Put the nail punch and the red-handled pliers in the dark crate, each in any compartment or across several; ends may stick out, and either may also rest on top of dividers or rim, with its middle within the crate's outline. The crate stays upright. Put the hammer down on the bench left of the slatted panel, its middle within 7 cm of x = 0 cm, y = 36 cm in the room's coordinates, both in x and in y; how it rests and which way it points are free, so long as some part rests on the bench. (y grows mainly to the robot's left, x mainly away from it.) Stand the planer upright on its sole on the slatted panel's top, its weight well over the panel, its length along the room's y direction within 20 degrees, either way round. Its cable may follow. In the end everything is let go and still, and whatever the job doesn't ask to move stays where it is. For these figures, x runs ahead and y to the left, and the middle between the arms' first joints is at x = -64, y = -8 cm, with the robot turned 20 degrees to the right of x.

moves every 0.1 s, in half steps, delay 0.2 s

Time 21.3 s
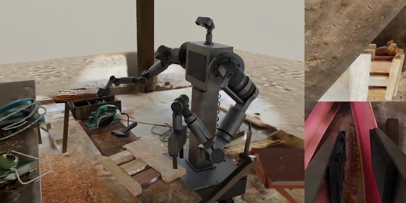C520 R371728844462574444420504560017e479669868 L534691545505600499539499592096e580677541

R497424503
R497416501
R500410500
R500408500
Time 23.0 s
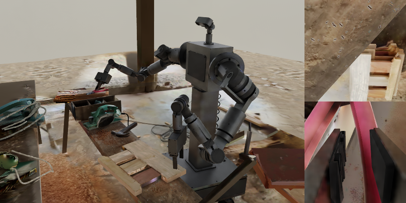C520 R370688834459576450426504567017e475664869 L534691545505600499539499592096e580677541

R517518397494522504490e532556443
R517510419494518504490e529542455
R514504452497510503490e519524473
R504502482e506508489
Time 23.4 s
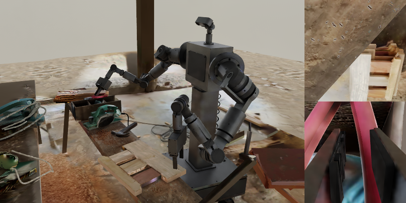C520 R373693813449574457439504579017e480676858 L534691545505600499539499592096e580677541

hold
hold
hold
hold
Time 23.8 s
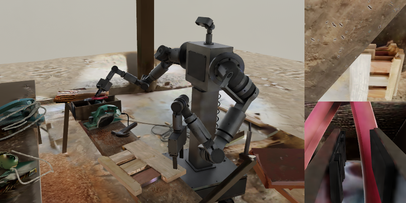C520 R374694808447574458441504580017e482679855 L534691545505600499539499592096e580677541

R500504500
R500508500
R502508501
R502508501
R500508500
R500506500
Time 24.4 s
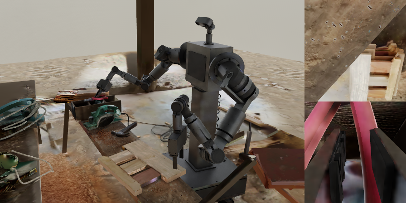C520 R374695808447574458441504581017e483679855 L534691545505600499539499592096e580677541

R500504500
R500504500
R500506500
R500506500
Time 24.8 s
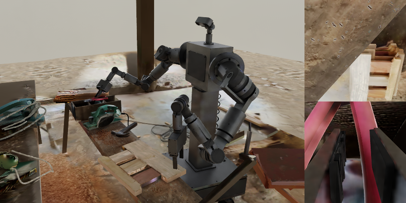C520 R374696808447574458441504581017e483679855 L534691545505600499539499592096e580677541

R500504500
R500504500
R500504500
R500506500
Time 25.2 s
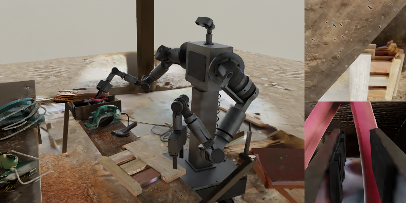C520 R374697808447574458441504581017e484680855 L534691545505600499539499592096e580677541

R500506500
R502504501
R502504501
hold
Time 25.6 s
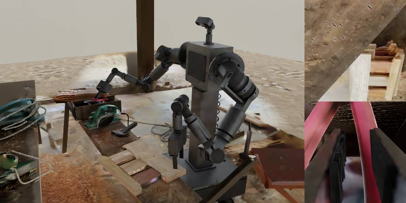C520 R374698808447574458441504581017e484680854 L534691545505600499539499592096e580677541

hold
hold
hold
R500500500500500500514
R500500500500500500512
